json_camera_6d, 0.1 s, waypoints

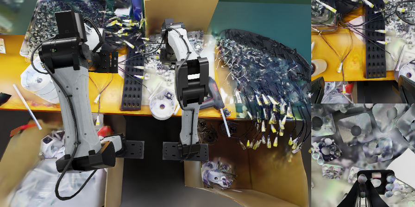R 73 -194 869, 2 32 95, 100 6 -4, 10. L -189 -140 596, 2 -15 99, 100 3 -2, 98. Camera 829, 0 -31 -95
{"right": {"position": [0.073, -0.194, 0.869], "rotation": [0.074, -0.945, 0.317, 0.997, 0.064, -0.043], "gripper": 0.010}, "left": {"position": [-0.189, -0.140, 0.596], "rotation": [0.030, -0.988, -0.151, 0.999, 0.033, -0.019], "gripper": 0.098}}

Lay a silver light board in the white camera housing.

{"right": {"position": [0.063, -0.181, 0.812], "rotation": [0.147, -0.963, 0.225, 0.989, 0.139, -0.052], "gripper": 0.000}, "left": {"position": [-0.189, -0.140, 0.596], "rotation": [0.030, -0.988, -0.151, 0.999, 0.033, -0.019], "gripper": 0.098}}
